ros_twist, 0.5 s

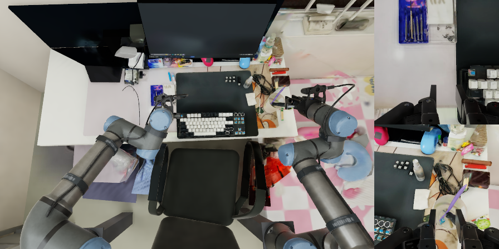R 643 -505 263, 61 9 -79, 15 -99 0, 26. L 610 57 156, 33 0 -94, 0 -100 0, 25. Camera 310 -30 1156, 24 -1 -97, -3 -100 0

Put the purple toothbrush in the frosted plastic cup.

right_twist: {linear: {x: -0.003, y: -0.001, z: 0.003}, angular: {x: 0.00, y: 0.00, z: 0.00}}
right_gripper: {position: 0.025}
left_twist: {linear: {x: 0.000, y: 0.000, z: 0.000}, angular: {x: 0.00, y: 0.00, z: 0.00}}
left_gripper: {position: 0.026}
